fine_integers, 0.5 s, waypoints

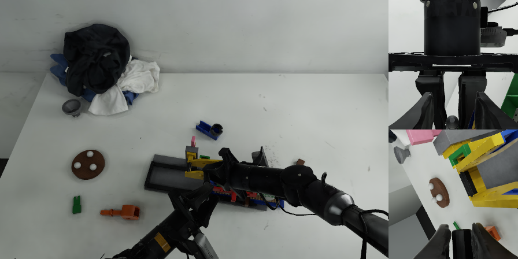R 319 -17 161, 39 73 -55, -45 -37 -81, 14. L 245 -13 194, 69 -72 -2, -42 -39 -82, 30. Camera 18 25 774, 57 0 -82, 0 -100 0
31854,-1656,16121,-20249,7582,-1562,1402,24480,-1258,19352,-13693,16747,-21236,2951

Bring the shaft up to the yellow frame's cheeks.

31864,-1704,16104,-20242,7572,-1573,0,24816,-988,19117,-13861,16842,-21015,0
